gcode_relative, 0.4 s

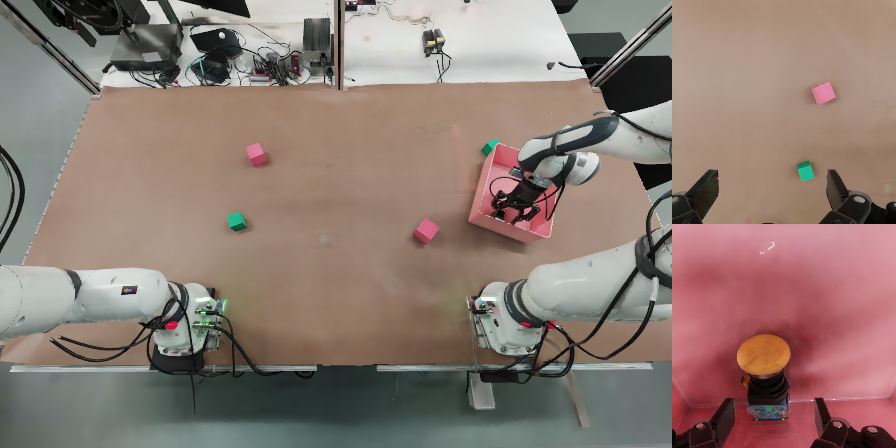R 292 -590 39, -42 21 -88, -44 -90 0, 66. L 503 491 555, 6 2 -100, 7 -100 -1, 85. Camera -52 20 935, 35 1 -94, 0 -100 -1

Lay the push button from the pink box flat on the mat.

T1 G91 G1 X-3.1 Y2.0 Z-5.6 A0.0 B0.0 C0.0 S66.9
